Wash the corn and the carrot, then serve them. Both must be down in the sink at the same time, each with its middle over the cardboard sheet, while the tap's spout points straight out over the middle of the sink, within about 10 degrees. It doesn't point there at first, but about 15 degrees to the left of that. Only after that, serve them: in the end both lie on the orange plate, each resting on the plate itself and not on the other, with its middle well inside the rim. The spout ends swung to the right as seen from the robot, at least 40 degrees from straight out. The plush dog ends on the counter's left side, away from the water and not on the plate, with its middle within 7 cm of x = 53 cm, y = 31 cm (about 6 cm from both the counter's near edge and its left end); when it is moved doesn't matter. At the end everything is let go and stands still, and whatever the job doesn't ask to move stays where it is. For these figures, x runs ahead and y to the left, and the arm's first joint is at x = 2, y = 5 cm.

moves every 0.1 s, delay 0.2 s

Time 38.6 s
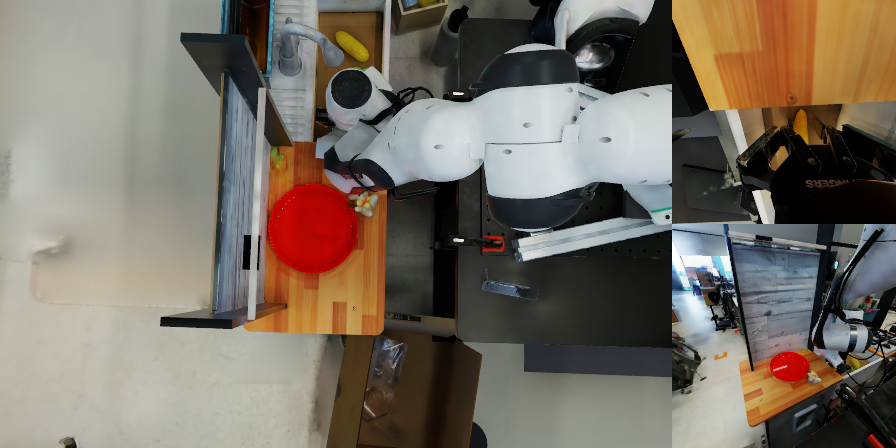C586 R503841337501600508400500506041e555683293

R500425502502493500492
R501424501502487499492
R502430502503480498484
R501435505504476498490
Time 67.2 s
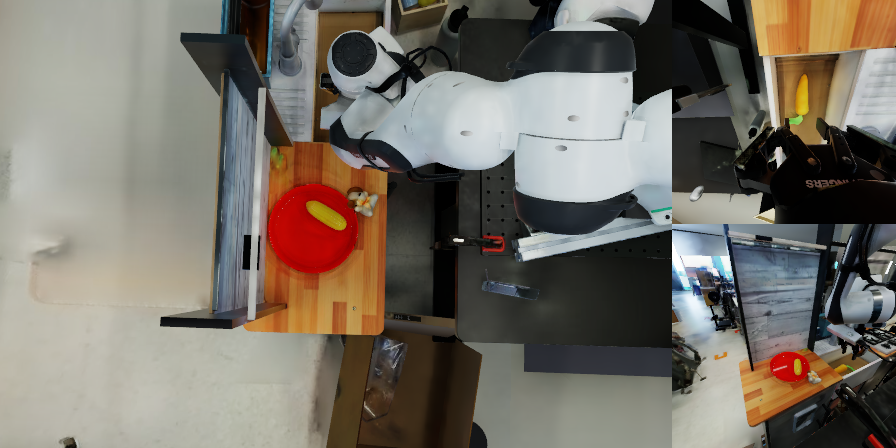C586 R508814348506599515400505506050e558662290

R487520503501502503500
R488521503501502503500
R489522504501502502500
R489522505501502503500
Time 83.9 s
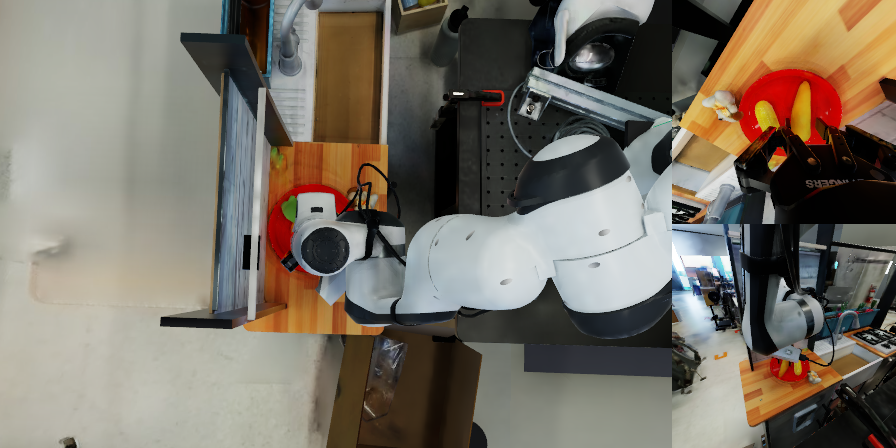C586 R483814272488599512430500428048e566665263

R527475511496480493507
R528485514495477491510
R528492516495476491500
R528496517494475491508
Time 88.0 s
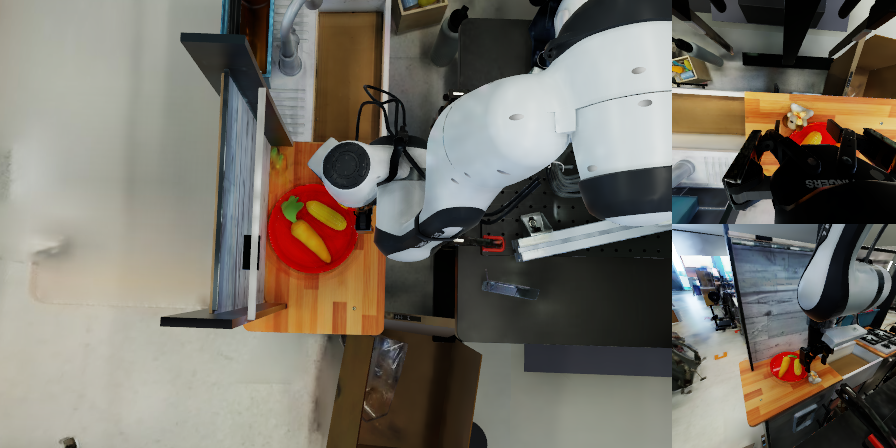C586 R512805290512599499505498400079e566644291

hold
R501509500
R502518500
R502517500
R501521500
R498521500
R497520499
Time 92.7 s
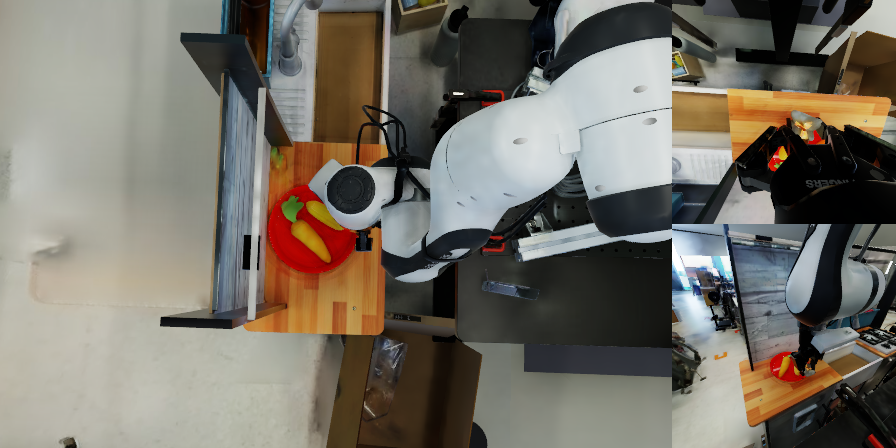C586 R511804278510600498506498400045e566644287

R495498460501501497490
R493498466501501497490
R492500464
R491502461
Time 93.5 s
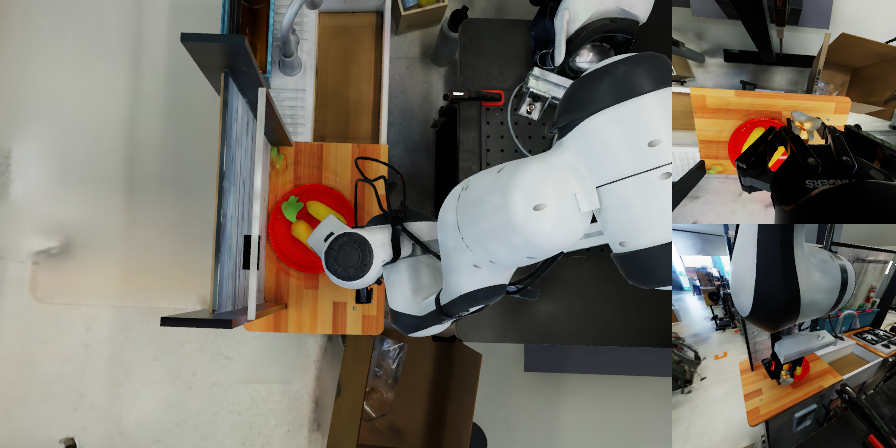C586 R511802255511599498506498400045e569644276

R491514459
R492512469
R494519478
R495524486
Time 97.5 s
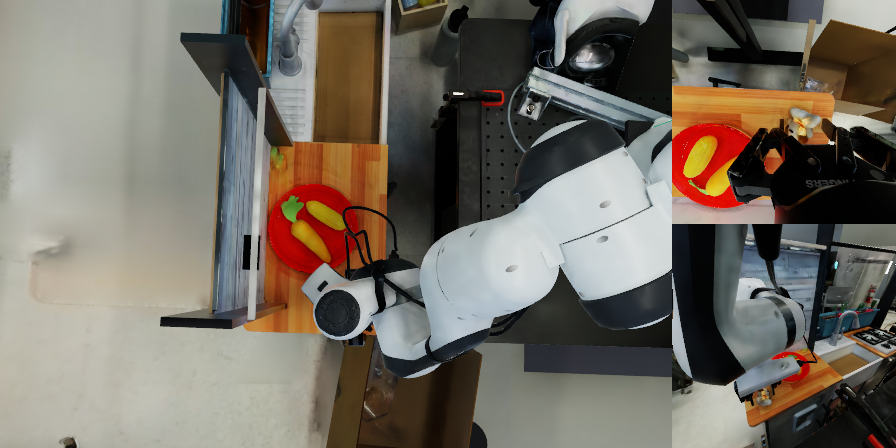C586 R509818238513599499505499400066e565661266

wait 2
R500488501
R498475500
R498455502
R500438503
R505432506
R510431508
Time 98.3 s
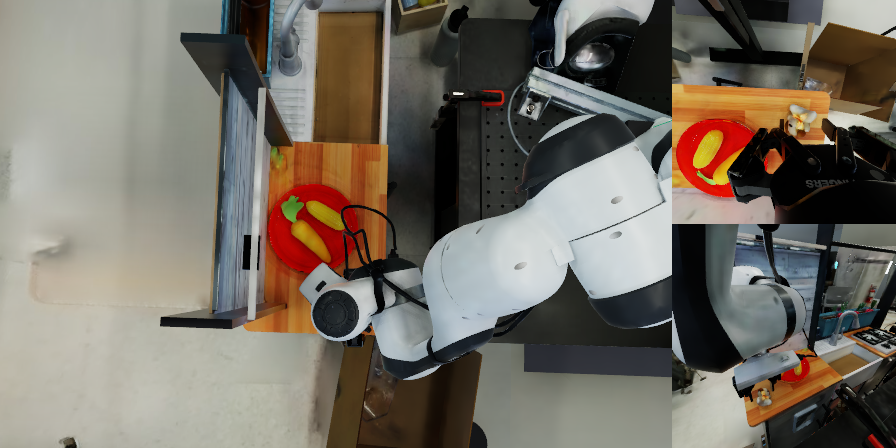C586 R508811238513599499505499400066e567656267

R512444508
R513457508
R510476505
R507489503
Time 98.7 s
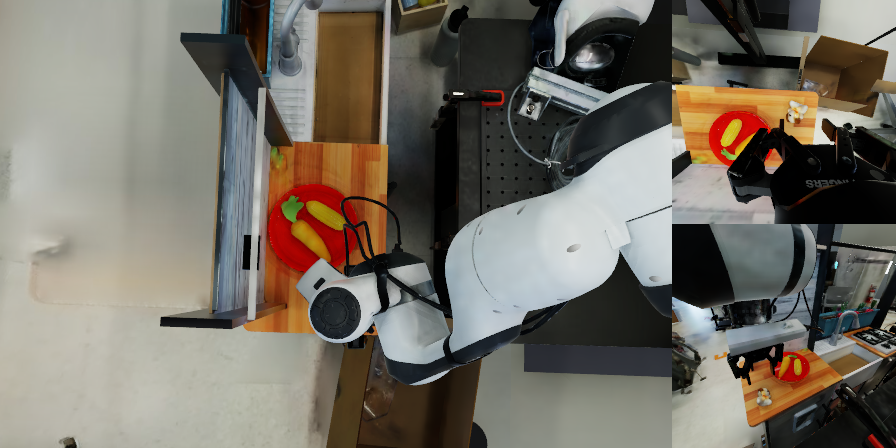C586 R509792239513599499505499400066e573642270

R503498501
hold
R498502499
R497501499
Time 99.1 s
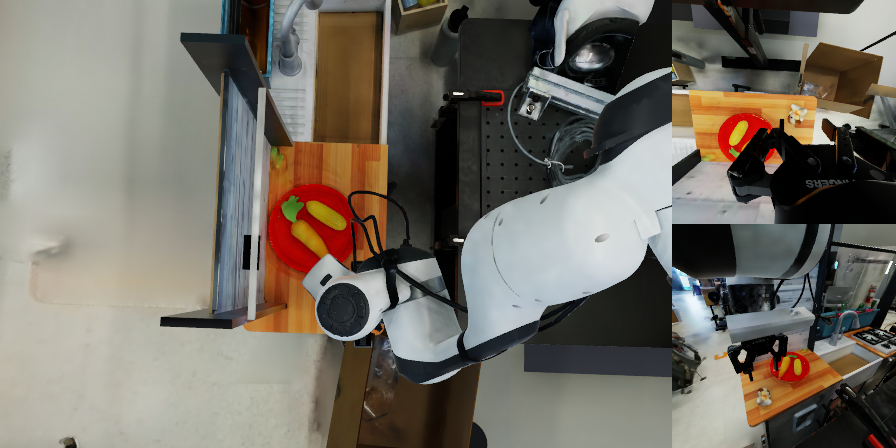C586 R511787241513599500505499400066e576636271

R496501498
R496501498
R496501498
R496501498
R496501498
R496501498
R497501498
R498502499
R499502499
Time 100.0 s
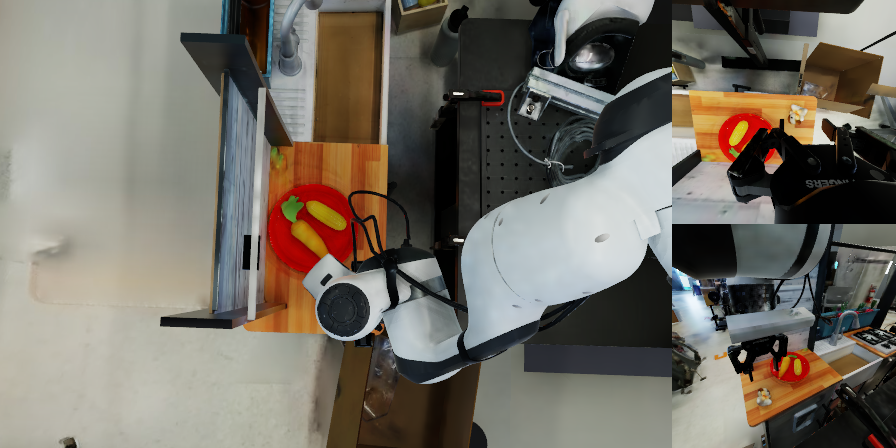C586 R511787240513599500505499400066e576636271

R499502499
R500502499
R500502500
R500502500
R500502500
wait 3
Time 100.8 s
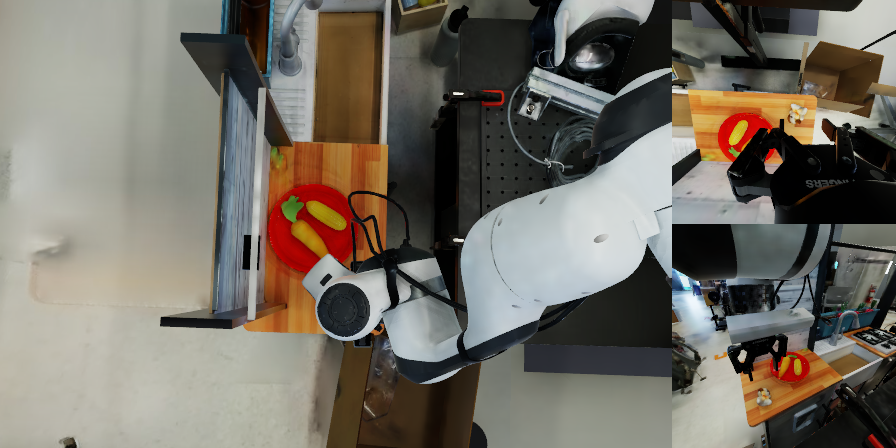C586 R511788240513599499505499400066e576637271

hold
hold
hold
hold
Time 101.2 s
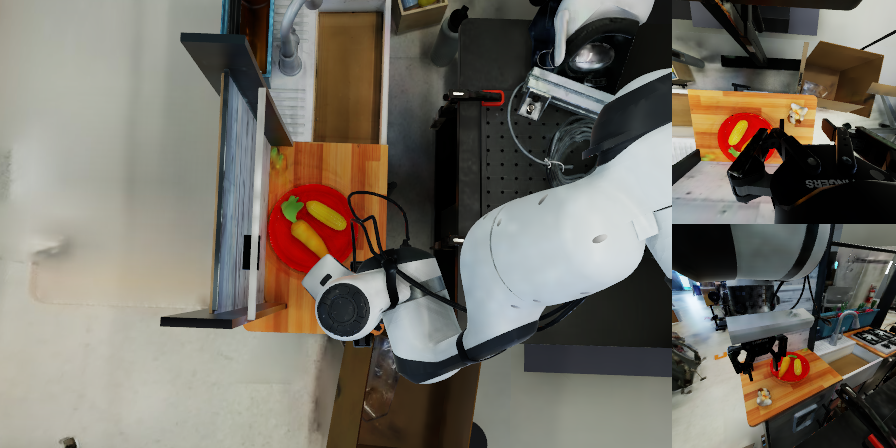C586 R511788240513599499505499400066e576637271

hold
hold
hold
hold
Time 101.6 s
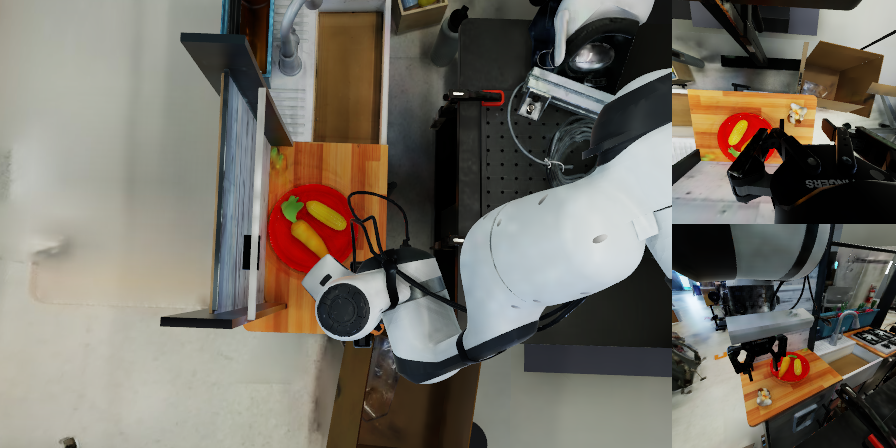C586 R511788240513599499505499400066e576637271

hold
hold
hold
hold
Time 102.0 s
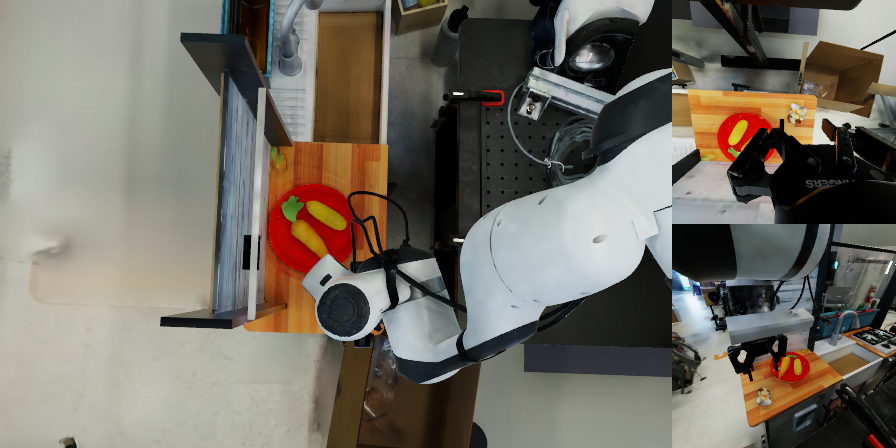C586 R511788240513599499505499400066e576637271

done
